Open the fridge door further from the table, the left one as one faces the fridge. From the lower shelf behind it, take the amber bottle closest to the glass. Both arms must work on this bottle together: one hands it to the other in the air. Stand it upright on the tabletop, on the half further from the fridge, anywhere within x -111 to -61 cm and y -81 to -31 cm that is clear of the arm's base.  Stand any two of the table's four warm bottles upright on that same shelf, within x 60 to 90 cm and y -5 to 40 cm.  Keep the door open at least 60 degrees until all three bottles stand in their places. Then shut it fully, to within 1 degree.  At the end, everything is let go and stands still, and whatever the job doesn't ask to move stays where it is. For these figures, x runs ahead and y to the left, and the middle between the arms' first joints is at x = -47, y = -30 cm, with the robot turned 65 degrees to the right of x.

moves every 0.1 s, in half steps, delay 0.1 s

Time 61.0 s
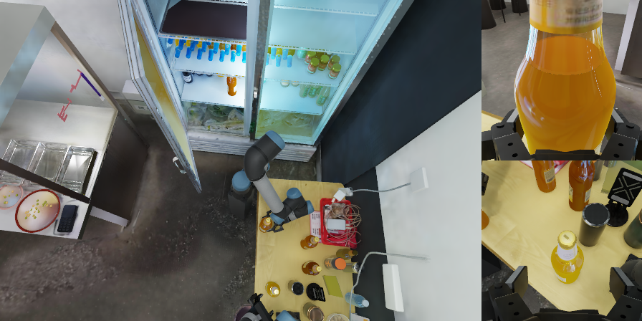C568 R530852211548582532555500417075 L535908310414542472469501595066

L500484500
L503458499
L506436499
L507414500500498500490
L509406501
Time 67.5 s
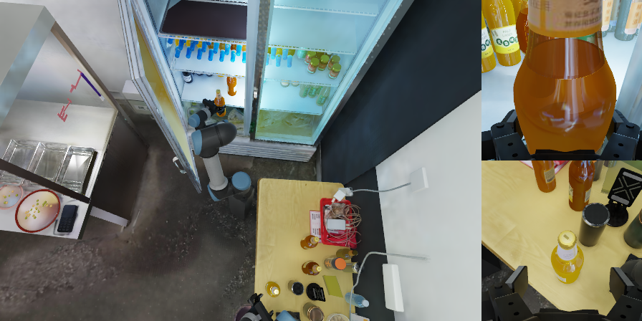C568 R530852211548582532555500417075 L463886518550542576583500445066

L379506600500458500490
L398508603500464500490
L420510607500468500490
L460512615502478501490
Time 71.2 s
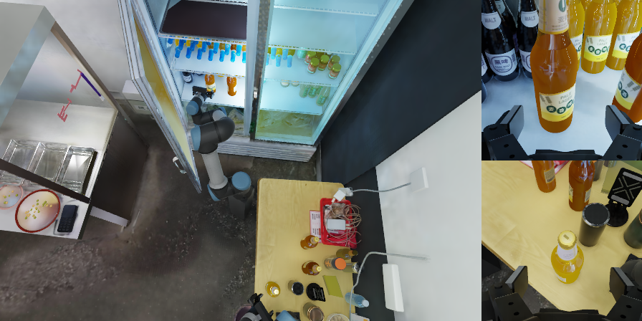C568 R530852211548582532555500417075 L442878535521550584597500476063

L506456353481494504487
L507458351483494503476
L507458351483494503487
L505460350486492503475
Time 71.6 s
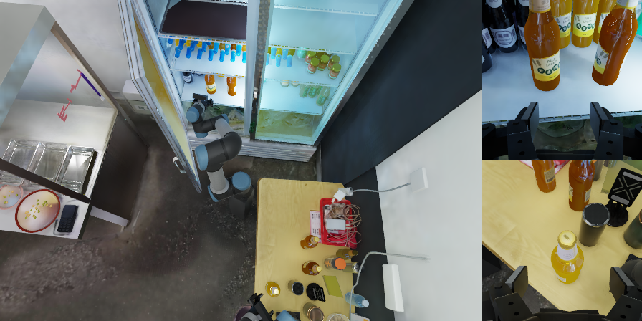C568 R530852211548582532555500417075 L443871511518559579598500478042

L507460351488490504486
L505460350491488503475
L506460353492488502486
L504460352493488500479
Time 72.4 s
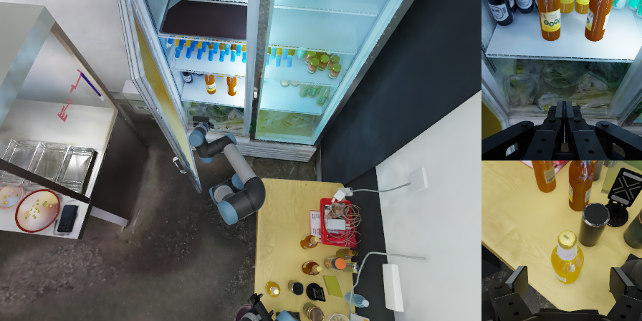C568 R530852211548582532555500417075 L446855455505567574600500493001

L507464351498482499500
L509464352500482500499
L510462354499480502499
L505460355497476501499
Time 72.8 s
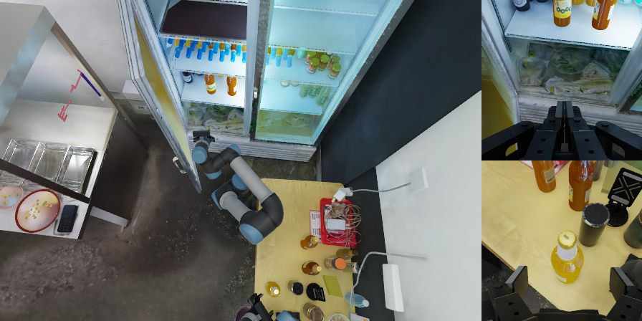C568 R530852211548582532555500417075 L448848431498567574600500503001

L500458354494474498499
L488460355492470497499
L478460356489470498499
L458460364489468498499
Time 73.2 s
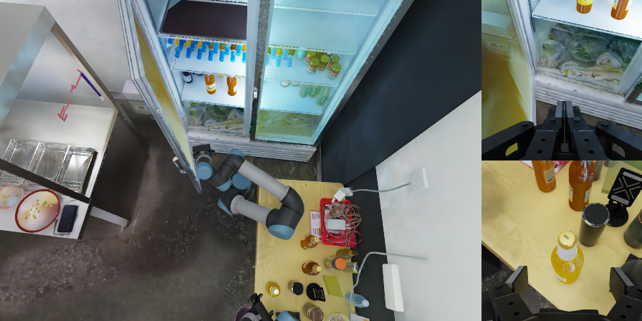C568 R530852211548582532555500417075 L447841405486570570598500520001

L443460369489470498499
L423460384494474498499
L412458394497478498499
L400458422503484499499
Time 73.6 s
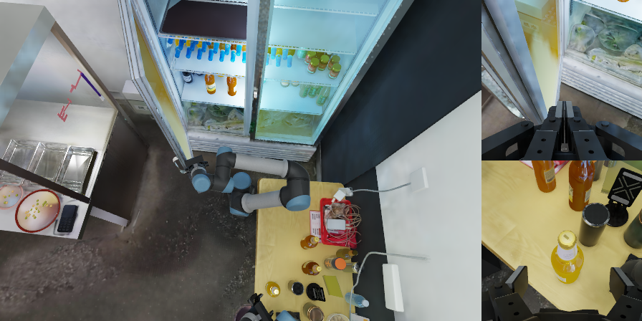C568 R530852211548582532555500417075 L436833382475574562593500537001

L398458440508488503499
L402462471511496505499
L408462487513500506499
L421466510516506505499
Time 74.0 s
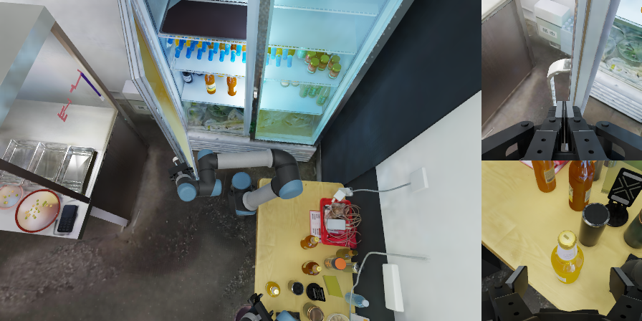C568 R530852211548582532555500417075 L417826373470570564591500543001

L432466520516506505499
L449470534516510505499
L459472540513510506499
L473478545513512506499
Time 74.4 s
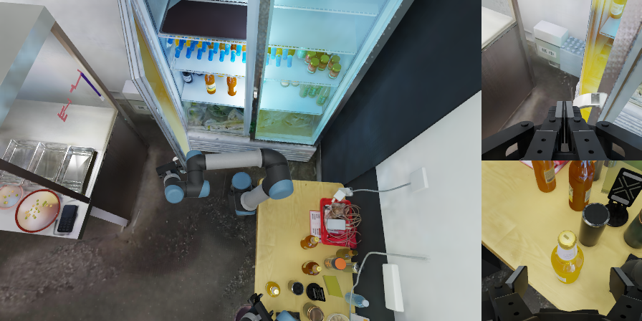C568 R530852211548582532555500417075 L405819378471562573593500537001

L480480544511512505499
L490484541511510502499
L496488536508510503499
L499492523504506501499
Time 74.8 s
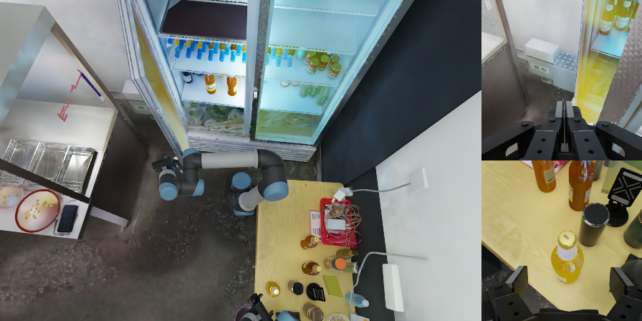C568 R530852211548582532555500417075 L402816385474557578595500531001

L499496516503504499499
L500500507
L499500504
hold
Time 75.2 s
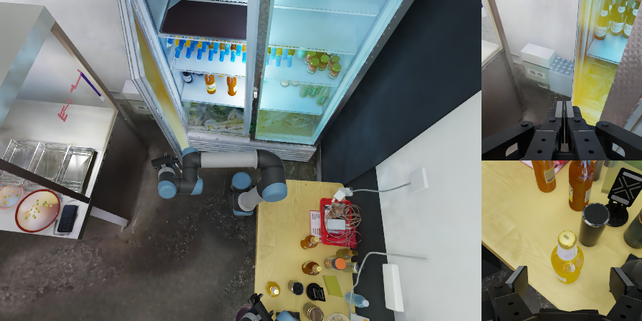C568 R530852211548582532555500417075 L402815387476556580596500529001

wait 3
L504502501
L507502500500502500499
L513502502
L515502503
L515502503500502500499
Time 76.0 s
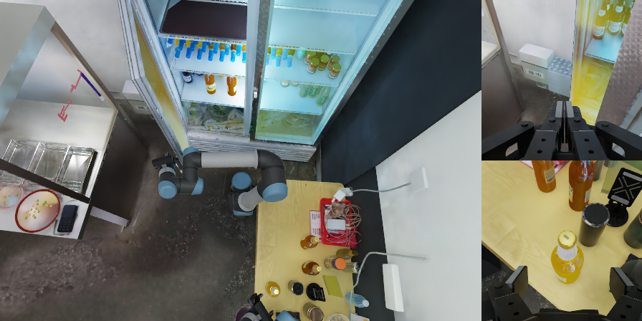C568 R530852211548582532555500417075 L403815388477556580596500528001

L515500503
L515500503
L515500503500502500499
L512500503
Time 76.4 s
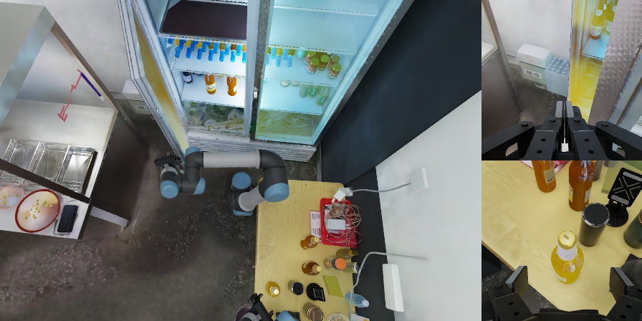C568 R530852211548582532555500417075 L406815388477556580596500528001

L512500503
L515500503500502500499
L517502504500504500499
L523500505
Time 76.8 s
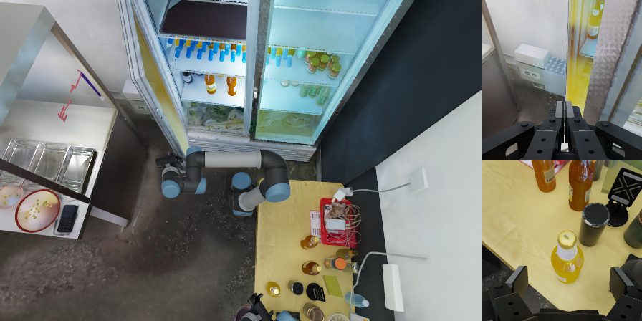C568 R530852211548582532555500417075 L408815389478556580597500526001

L527500506498504499499
L535500509498506499499
L539502509497508501499
L549500513499508502499
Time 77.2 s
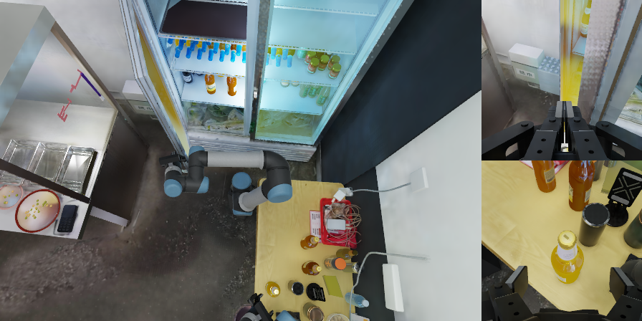C568 R530852211548582532555500417075 L413816390481556581597500523001

L554500516500510500499
L561500521498512499499
L567500522498512499499
L575502528497514501499
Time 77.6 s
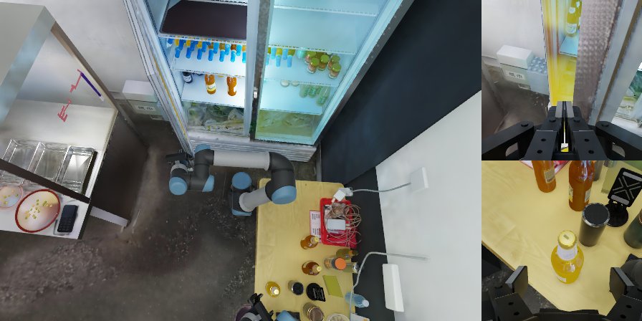C568 R530852211548582532555500417075 L422815393486557581599500517001

L580502531500516500499
L585502539500520500499
L588502541500522500499
L589502547498524499499
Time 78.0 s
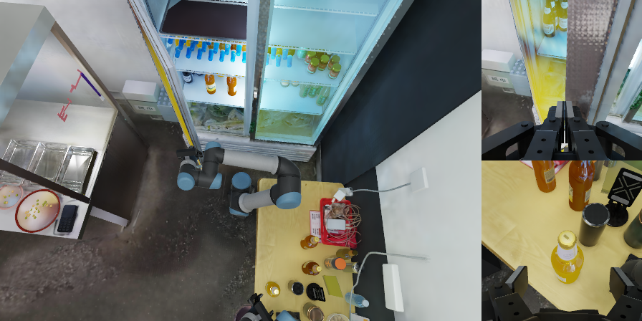C568 R530852211548582532555500417075 L437815399495557582600500506001

L588502548500526500499
L584500551500526500499
L581502551500526500499
L578502556501526498499
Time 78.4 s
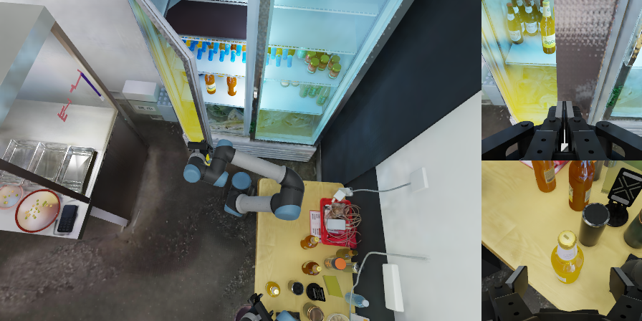C568 R530852211548582532555500417075 L452815408508557582599500490001

L577502558503526499499
L576500560503526499499
L573500560503524499499
L571502563501522498499
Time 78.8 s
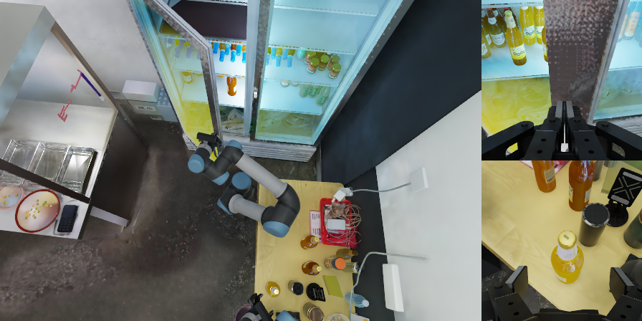C568 R530852211548582532555500417075 L466815419522556580596500474001

L570502565503522499499
L566502567503520499499
L565502569503518499499
L562502572504514498499
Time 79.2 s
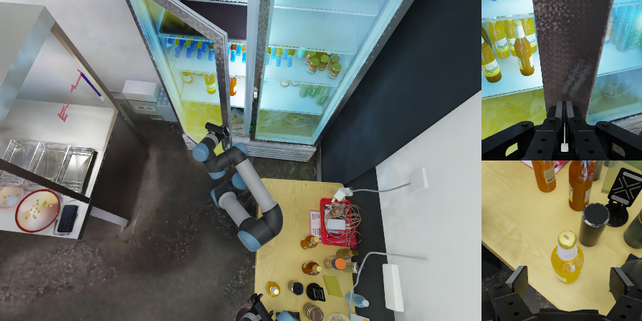C568 R530852211548582532555500417075 L479815432533554577592500461001

L561500574504512498499
L557500574504510498499
L554502574503508499499
L550504574504506498499
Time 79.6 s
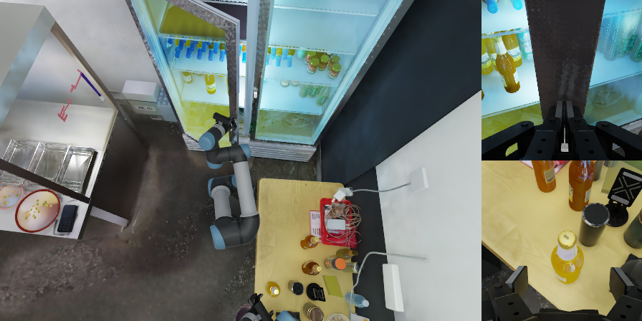C568 R530852211548582532555500417075 L491815447540552576588500453001

L545504573
L539502569
L535502566501498498499
L530502560
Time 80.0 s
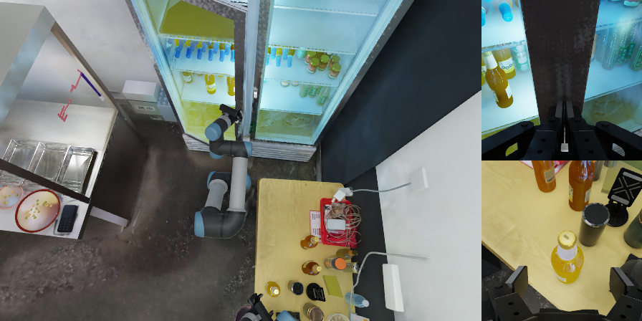C568 R530852211548582532555500417075 L498815459541550576588500452001

L527502556504496498499
L522502550503494499499
L521500548503494499499
L517502540500494500499
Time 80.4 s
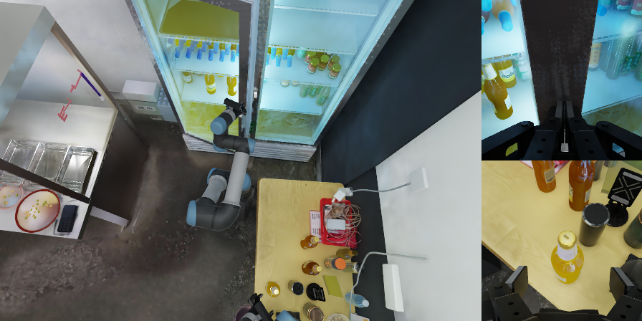C568 R530852211548582532555500417075 L503815468540548578589500454001

L515500536
L512500529501496498499
L508498527501496498499
L507498519
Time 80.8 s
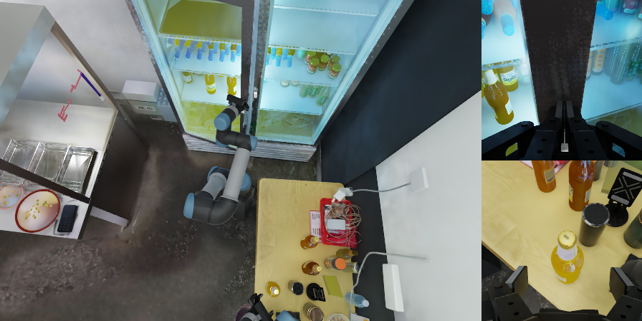C568 R530852211548582532555500417075 L505815474538548579590500457001

L506500516500496500499
L503500509
L502500508
L499500504
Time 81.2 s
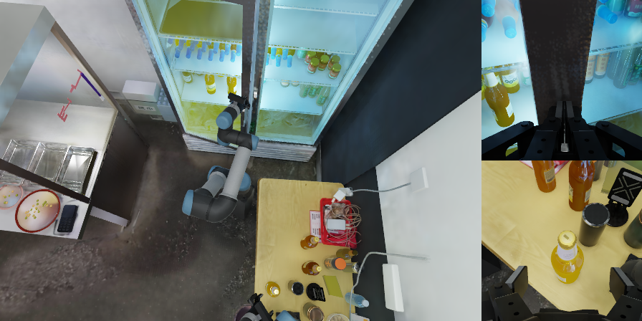C568 R530852211548582532555500417075 L506815477537547580591500458001

hold
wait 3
L499498502
L499498504
L501498506
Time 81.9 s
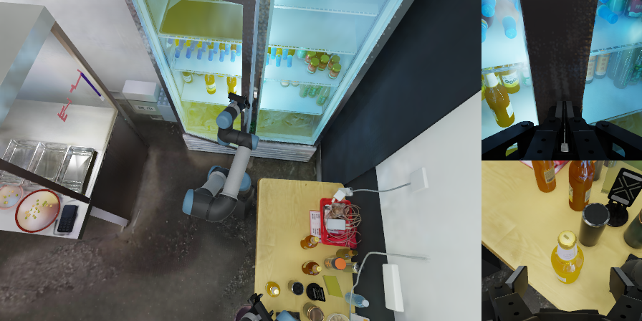C568 R530852211548582532555500417075 L506815477537547580591500458001

L501498506
L501498506502498501499
L502500508
L503500509
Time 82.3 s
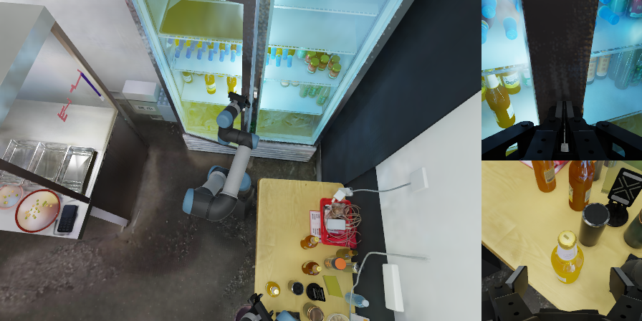C568 R530852211548582532555500417075 L507815479536547581591500459001

L504502512500498500499
L505500515
L507500519501496498499
L507500522
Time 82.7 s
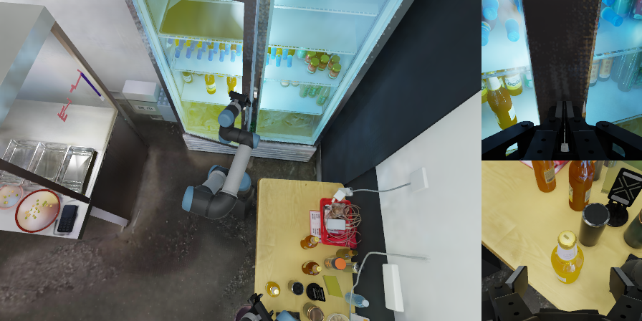C568 R530852211548582532555500417075 L507815481535547581592500460001

L508500524501494498499
L508502527
L510500528500494500499
L510500528500494500499
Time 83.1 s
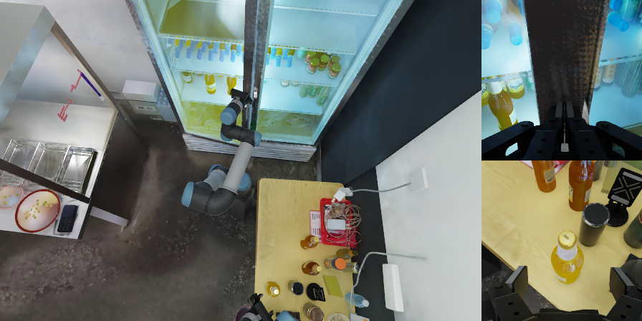C568 R530852211548582532555500417075 L509815485533546582593500463001

L509500530503492499499
L509500530503494499499
L509500530503494499499
L507500529
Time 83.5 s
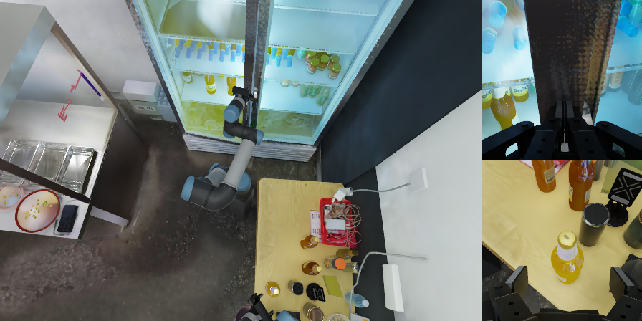C568 R530852211548582532555500417075 L510815491529545584594500467001

L507500529500494500499
L508500532500494500499
L506500530500492500499
L506500530503494499499
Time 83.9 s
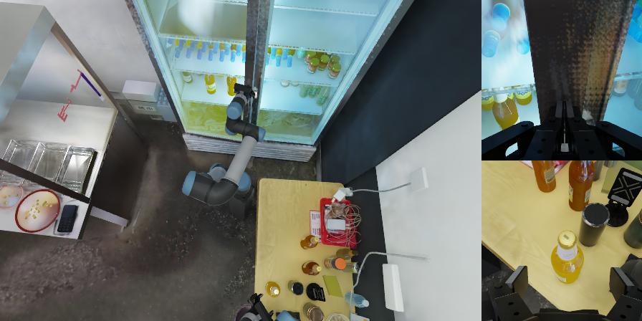C568 R530852211548582532555500417075 L511815496526545585596500471001

L505500525501494498499
L506500520
L504500512
L503500507
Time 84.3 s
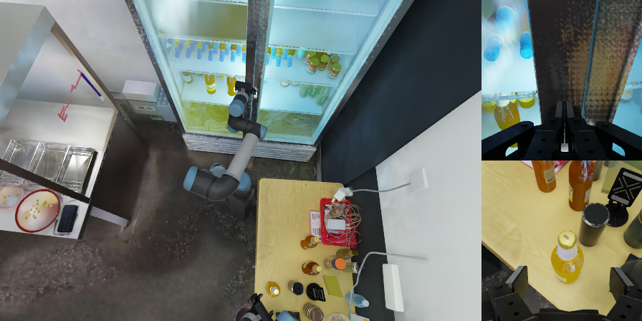C568 R530852211548582532555500417075 L512815500524544586596499474001

L497500486502498501515
L493502467502498501515
L482506429500500500540
L476510405500502500540
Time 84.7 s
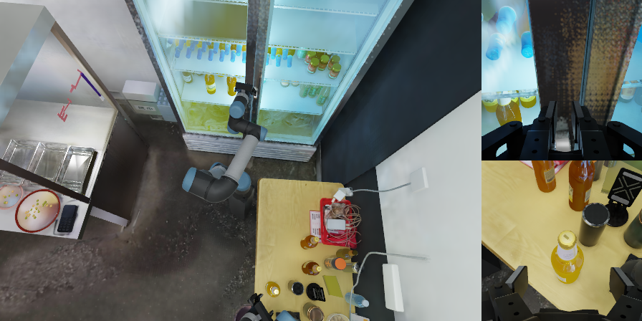C568 R530852211548582532555500417075 L511815496523544587597500475018

L472512390500500500540
L474512394500500500540
L480510422498500499540
L488508446500500500528
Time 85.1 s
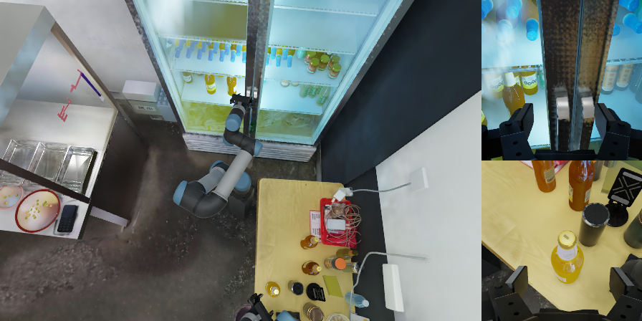C568 R530852211548582532555500417075 L507817479523544587597500474063

L495506478499500502516
L498504489
hold
hold
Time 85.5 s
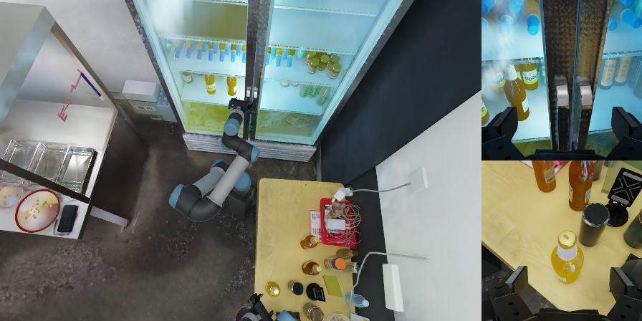C568 R530852211548582532555500417075 L505817474523544587597500474085

hold
hold
hold
hold
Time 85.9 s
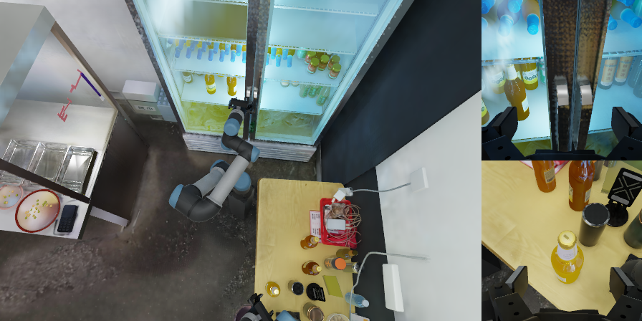C568 R530852211548582532555500417075 L505817474523544587597500474085

hold
hold
hold
hold
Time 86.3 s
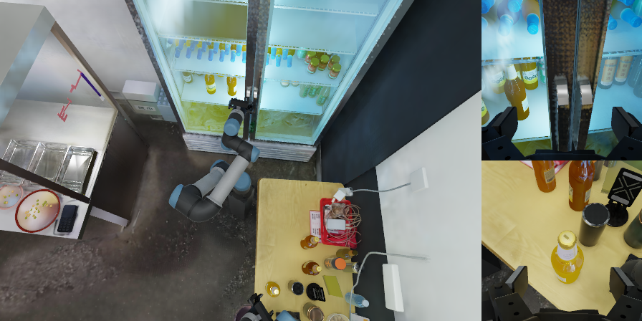C568 R530852211548582532555500417075 L505817474523544587597500474085

hold
hold
hold
hold
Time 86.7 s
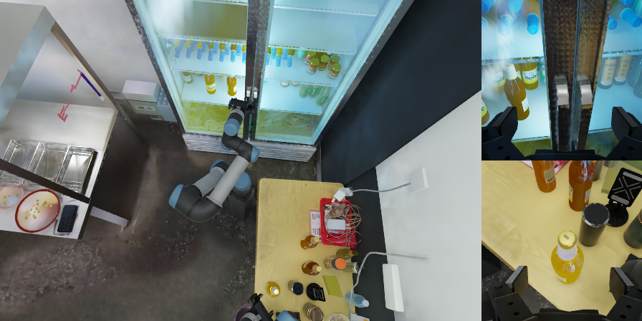C568 R530852211548582532555500417075 L505818474523544587597500474085

done
